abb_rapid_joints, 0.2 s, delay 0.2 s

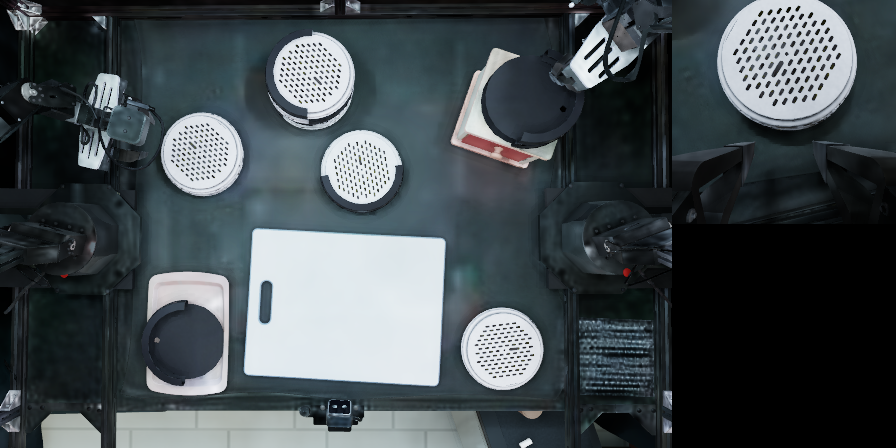R joints -70 -19 28 4 69 -23, 270 -354 183, 15 13 -98, -69 72 -1, 61. L joints 77 -18 56 -28 54 106, 181 344 60, -8 -39 -92, -97 23 -1, 49. Camera 2 -5 867, 3 1 -100, 0 -100 -1
T_ROB_R: MoveAbsJ [-69.8,-19.2,28.1,3.8,68.9,-23.2], vmax, fine, tool0;
T_ROB_R: g_MoveTo 60.6;
T_ROB_L: MoveAbsJ [77.1,-18.1,56.1,-28.2,53.9,106.3], vmax, fine, tool0;
T_ROB_L: g_MoveTo 49.4;

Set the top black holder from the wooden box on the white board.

T_ROB_R: MoveAbsJ [-70.0,-19.2,29.1,4.0,67.6,-23.4], vmax, fine, tool0;
T_ROB_R: g_MoveTo 61.0;
T_ROB_L: MoveAbsJ [77.2,-17.8,56.3,-28.4,54.0,106.5], vmax, fine, tool0;
T_ROB_L: g_MoveTo 50.0;
